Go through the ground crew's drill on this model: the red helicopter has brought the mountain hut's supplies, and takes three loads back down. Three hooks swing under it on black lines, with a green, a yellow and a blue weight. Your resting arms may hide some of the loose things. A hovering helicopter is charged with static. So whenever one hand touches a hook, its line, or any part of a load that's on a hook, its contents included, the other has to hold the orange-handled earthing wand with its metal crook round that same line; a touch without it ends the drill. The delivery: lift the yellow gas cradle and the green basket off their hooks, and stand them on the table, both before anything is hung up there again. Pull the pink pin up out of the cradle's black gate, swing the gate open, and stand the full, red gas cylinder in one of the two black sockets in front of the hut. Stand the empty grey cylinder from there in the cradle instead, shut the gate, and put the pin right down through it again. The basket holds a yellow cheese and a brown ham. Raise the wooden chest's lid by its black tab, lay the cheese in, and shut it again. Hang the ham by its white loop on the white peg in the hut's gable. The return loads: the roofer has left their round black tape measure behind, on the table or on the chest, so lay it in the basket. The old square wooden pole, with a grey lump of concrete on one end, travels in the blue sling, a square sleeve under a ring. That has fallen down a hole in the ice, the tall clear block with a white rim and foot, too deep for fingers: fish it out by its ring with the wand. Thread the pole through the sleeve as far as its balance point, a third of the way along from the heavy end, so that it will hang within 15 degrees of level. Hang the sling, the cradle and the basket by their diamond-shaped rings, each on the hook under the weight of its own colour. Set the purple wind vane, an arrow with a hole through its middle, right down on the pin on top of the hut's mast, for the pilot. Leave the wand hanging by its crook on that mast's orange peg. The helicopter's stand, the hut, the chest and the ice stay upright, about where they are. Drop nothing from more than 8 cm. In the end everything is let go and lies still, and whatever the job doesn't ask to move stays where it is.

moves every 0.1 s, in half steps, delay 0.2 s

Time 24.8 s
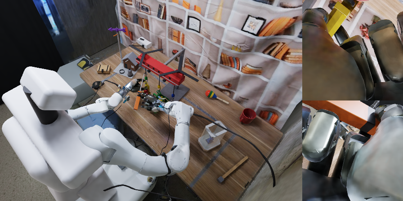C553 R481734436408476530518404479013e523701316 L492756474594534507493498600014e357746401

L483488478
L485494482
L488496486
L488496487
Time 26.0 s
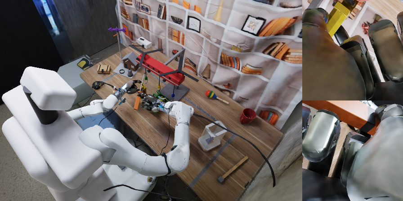C553 R481735436408476530518404479013e523701317 L486753467594534507493499600014e350745397

L498496500
L498496500
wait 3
R499496520 L479510491500512502490
R496490543 L457520482500522502490
R474482534 L436528489499530504490
R456480516 L427528496497536505490
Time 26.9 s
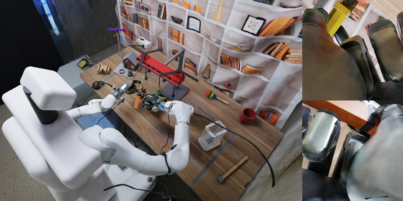C553 R480734441408476531518404479013e523701319 L481755464594534496505499600014e342741400

R466488503e506488497 L447516509501520504490
R473496481e505484477 L445518514503520504490
R477506463 L442520502498532500490
R480504470 L449522513501520504490
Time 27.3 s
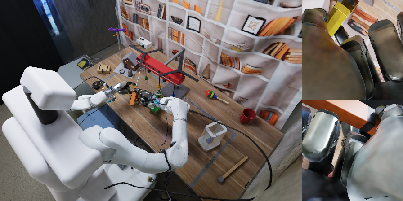C553 R474732441408476530518404479013e523701319 L473758463592534479523501597014e329734405

R485508466 L456524516502520502490
R491506463 L462520503500528498490
R491508465 L461524513500520502490
R494502483 L475526511500520502490
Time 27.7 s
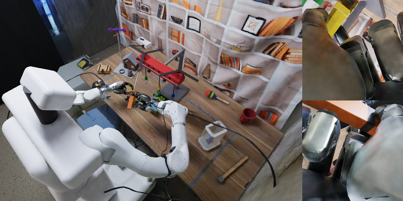C553 R471733434408476530518404479013e523700313 L463761463586534461541500591014e322727412

R497498496 L484526504500524500490
R500498500 L489520512500514500490
L497516508
L500516502
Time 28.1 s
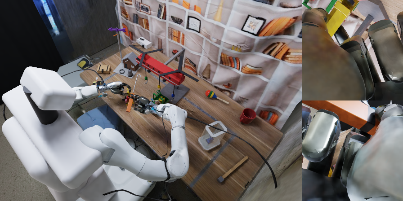C553 R470734432408476530518404479013e522699310 L459766465580534451552501585014e322725418

L502516500
L502510502
L502510502
Re504490499 L500512502
